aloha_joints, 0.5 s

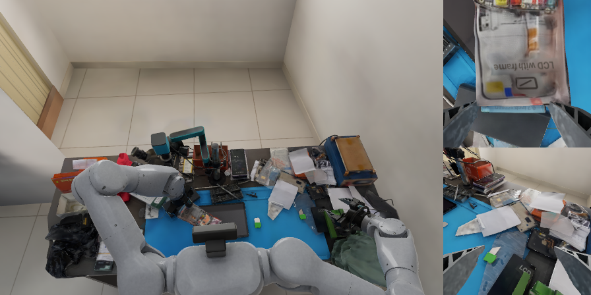R joints -5 32 -26 -90 61 -12 50, 257 -504 164, 72 40 -58, 50 -87 2, 82. L joints 148 65 -113 -110 -39 5 -31, 341 141 86, -2 -11 -99, -79 62 -6, 75. Camera -127 -9 1244, 56 -4 -83, -8 -100 -1
[2.578, 1.134, -1.977, -1.926, -0.680, 0.089, -0.539, 0.90, -0.087, 0.555, -0.460, -1.579, 1.067, -0.202, 0.879, 0.99]

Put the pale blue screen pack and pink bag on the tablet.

[2.720, 1.409, -2.114, -1.833, -1.065, 0.324, -0.436, 0.41, -0.087, 0.555, -0.460, -1.579, 1.067, -0.202, 0.879, 0.99]
